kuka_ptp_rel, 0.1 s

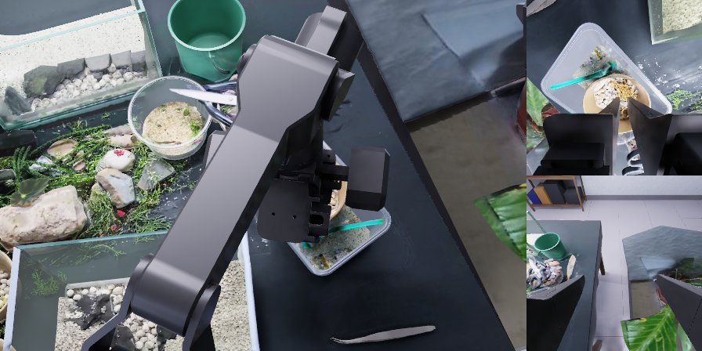R joints 1 70 73 -43 1 1, 355 -307 280, 77 0 -64, -1 -100 0, 86. L joints -45 136 131 -81 3 165, 329 -34 95, 1 -9 -100, 49 87 -8, 7. Camera 90 96 718, 40 -15 -91, -35 -94 0

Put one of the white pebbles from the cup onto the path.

R: GRIP(86.0)
L: PTP_REL {A1 0.00, A2 -0.25, A3 -0.24, A4 0.11, A5 -0.16, A6 -0.11}
L: GRIP(4.7)
